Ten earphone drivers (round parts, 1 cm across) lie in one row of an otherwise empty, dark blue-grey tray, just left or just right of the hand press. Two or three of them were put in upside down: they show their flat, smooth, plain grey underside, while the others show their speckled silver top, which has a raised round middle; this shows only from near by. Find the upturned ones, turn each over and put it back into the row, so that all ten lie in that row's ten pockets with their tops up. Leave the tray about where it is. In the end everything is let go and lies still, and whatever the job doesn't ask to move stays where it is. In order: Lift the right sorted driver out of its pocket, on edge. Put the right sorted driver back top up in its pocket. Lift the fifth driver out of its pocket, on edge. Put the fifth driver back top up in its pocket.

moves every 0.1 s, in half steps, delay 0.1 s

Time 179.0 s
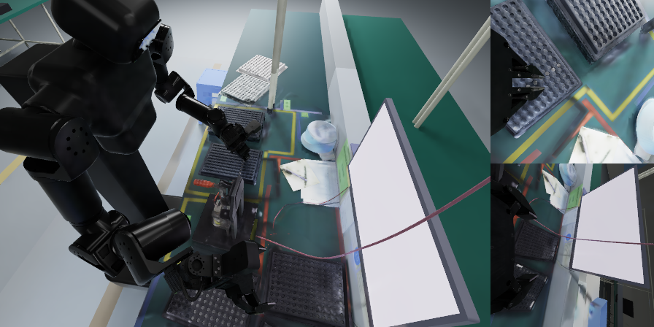C551 R521650285581557511512502401108e411648310 L503719436526594523565500424018e419644468

L492492499520502474500
L493494505522502474500
L493498509522500476500
L492504511522500476500
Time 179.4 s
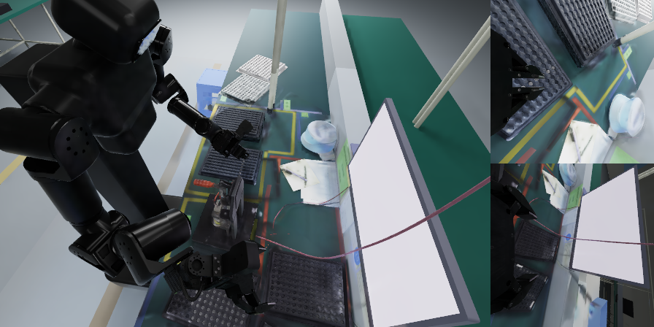C551 R521650285581557511512502401108e411648310 L504715438546580539565499424018e412645465

L496506515522502474500e475504472
L494508515522502476500e479506471
L493508517524500476500
L495506517524500474500
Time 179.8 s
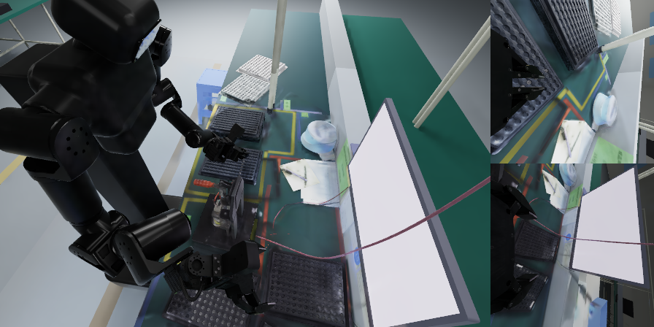C551 R521650285581557511512502401108e411648310 L504715441561560551564499423018e409646459

L494510511522500474500
L498512511524500474500
L497516505521500478500e531514467
L496520503517500483500e540512469
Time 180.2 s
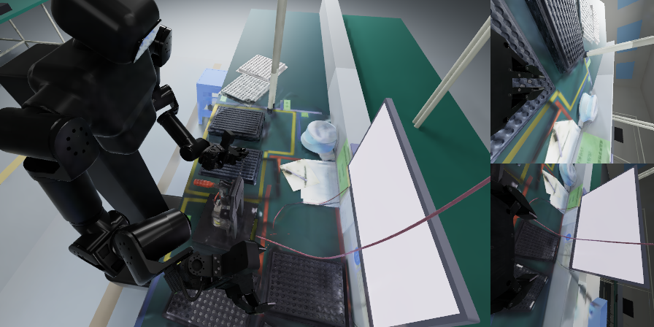C551 R521650285581557511512502401108e411648310 L504716443570541558565499424018e410648453

L502516500517502483500
L500512498511502492500
L500506500
hold
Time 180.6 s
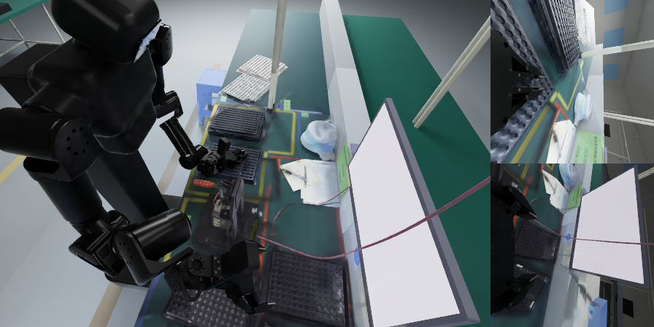C551 R521650285581557511512502401108e411648310 L503718443574529561564500423018e416650447

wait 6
L500506502
L500510502
L498510500
L498510500
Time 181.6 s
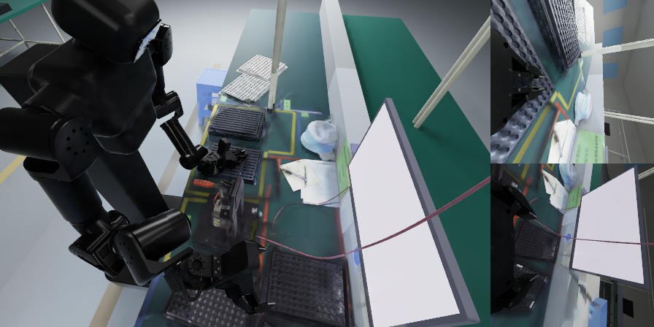C551 R521650285581557511512502401108e411648310 L503719444574529561563500423018e416650447

L498506502e521502507
L500504502e522500511
L504500499500502500490
L500500498500500500489
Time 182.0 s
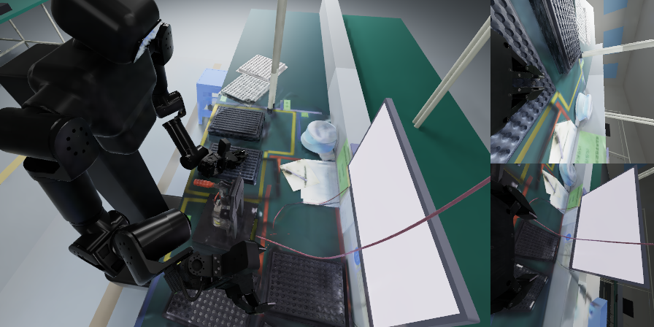C551 R521650285581557511512502401108e411648310 L504720443574529561563500423015e419650447

L498500502500498500493
hold
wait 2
L500496500
L500490500
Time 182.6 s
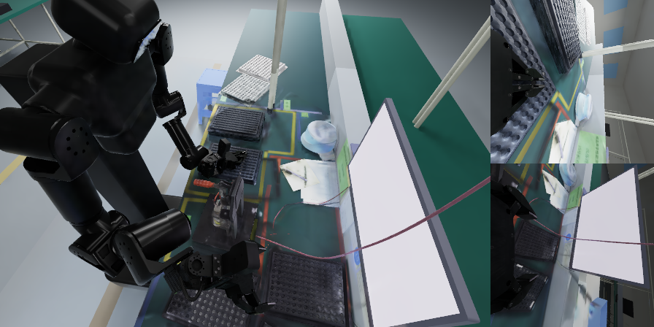C551 R521650285581557511512502401108e411648310 L503720444574529561564500423008e419650448

L500484502495500507500
L500482502488502514500
L500484500481502519500
L497488496476500526500
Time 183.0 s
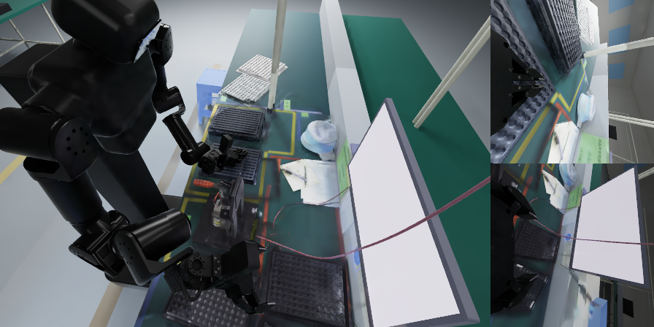C551 R521650285581557511512502401108e411648310 L503718444570541559564500423008e416648456

L495490495474500529500
L495490493474500527500
L488492490476500526500
L486492490476502526500
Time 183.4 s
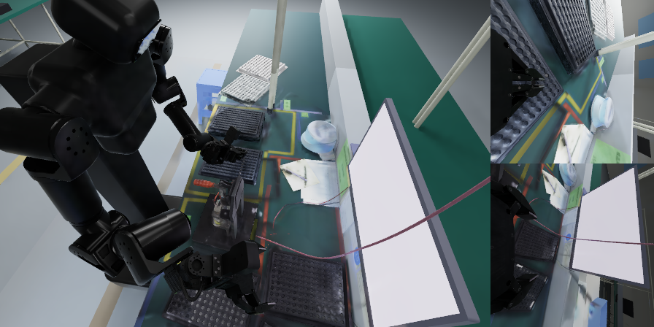C551 R521650285581557511512502401108e411648310 L502718443559563551565500424008e414645466

L484494488474502527500e486486527
L484494490476500526500e487488520
L482496489476498528500
L484496490476500528500
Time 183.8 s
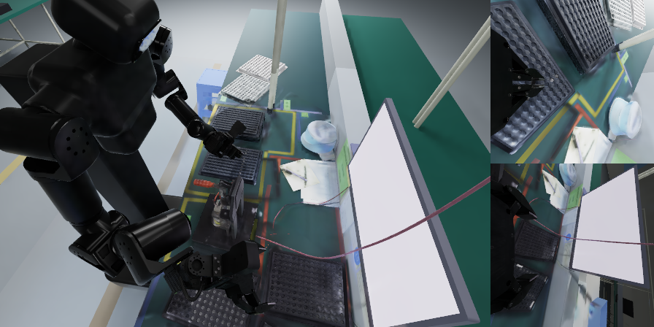C551 R521650285581557511512502401108e411648310 L497718440541584535565500424008e413641473

L486496490476500526500
L487496492476500526500
L489496494476500526500
L493496495478500526500e516494512
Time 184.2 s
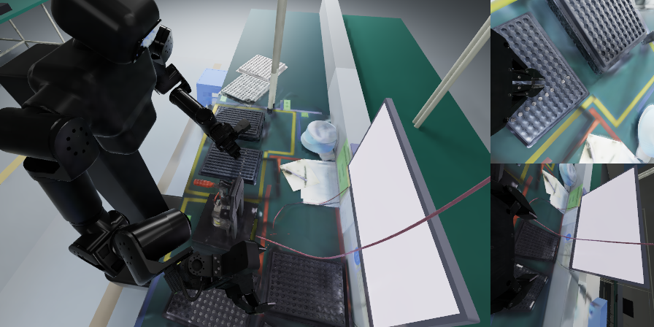C551 R521650285581557511512502401108e411648310 L492719437524595520565500424008e415640477

L495500497478500526500e522496511
L496504499476498528500
L503508506482498523500
L508510509486500516500
